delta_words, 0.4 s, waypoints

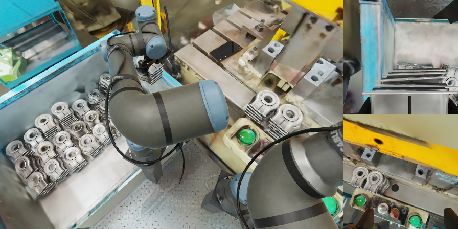R 547 235 127, 23 87 43, 88 0 -47, 88. L -83 785 655, 2 100 -3, -71 0 -71, 85. Camera 1261, 1 89 46, 100 -1 0

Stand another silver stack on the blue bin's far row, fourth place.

R open 1 L left 143 down 28 near 25 tipaway 0 close 41
